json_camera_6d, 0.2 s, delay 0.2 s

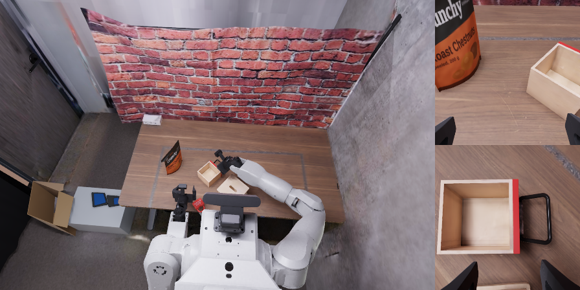R 24 131 1527, -39 12 91, 72 -58 38, 50. L -189 254 1449, 5 -55 83, 100 5 -3, 90. Camera 1555, 1 -53 -85
{"right": {"position": [0.024, 0.131, 1.527], "rotation": [-0.579, -0.804, -0.136, 0.718, -0.581, 0.382], "gripper": 0.050}, "left": {"position": [-0.189, 0.254, 1.449], "rotation": [0.025, -0.831, -0.556, 0.998, 0.050, -0.031], "gripper": 0.090}}

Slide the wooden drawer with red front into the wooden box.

{"right": {"position": [0.021, 0.112, 1.533], "rotation": [-0.611, -0.786, -0.099, 0.705, -0.596, 0.384], "gripper": 0.052}, "left": {"position": [-0.189, 0.254, 1.449], "rotation": [0.025, -0.831, -0.556, 0.998, 0.050, -0.031], "gripper": 0.089}}
